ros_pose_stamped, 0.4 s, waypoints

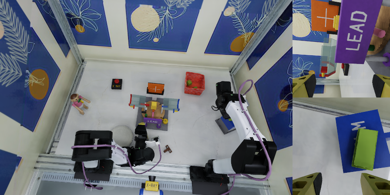R 313 -400 167, 25 -56 -79, -95 -29 -10, 45. L 203 58 104, 99 -7 -12, -13 -14 -98, 67. Camera -119 40 946, 52 2 -85, 7 -100 2
right_pose: {position: {x: 0.3125, y: -0.3998, z: 0.1669}, orientation: {x: 0.750, y: -0.576, z: 0.285, w: 0.154}}
right_gripper: {position: 0.0446}
left_pose: {position: {x: 0.2032, y: 0.0579, z: 0.1042}, orientation: {x: -0.551, y: 0.509, z: -0.516, w: 0.413}}
left_gripper: {position: 0.0669}

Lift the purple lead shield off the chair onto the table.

right_pose: {position: {x: 0.3004, y: -0.4171, z: 0.1697}, orientation: {x: 0.714, y: -0.622, z: 0.248, w: 0.203}}
right_gripper: {position: 0.0433}
left_pose: {position: {x: 0.2078, y: 0.0183, z: 0.1027}, orientation: {x: -0.517, y: 0.506, z: -0.510, w: 0.465}}
left_gripper: {position: 0.0665}
